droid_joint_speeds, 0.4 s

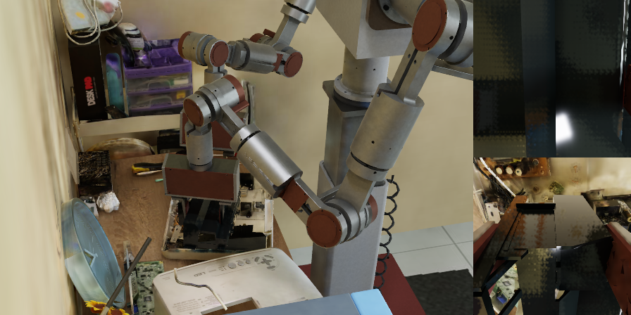R joints 121 -106 -118 -81 9 104 145, 358 3 185, 9 19 -98, -94 34 -2, 47. L joints -109 -89 141 -105 -25 109 50, 404 166 199, -5 -16 -99, -94 34 -1, 69. Torso joints 201. Base. Camera 568 1349 1158, -16 -81 -56, -98 20 0

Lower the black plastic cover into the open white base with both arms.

[-0.30, 0.48, -0.12, -0.84, 0.14, 0.28, -0.09, 0.98, 0.29, -0.27, 0.46, -0.17, 0.52, -0.07, -0.46, 0.66, 0.000, 0.000, 0.000, 0.002]
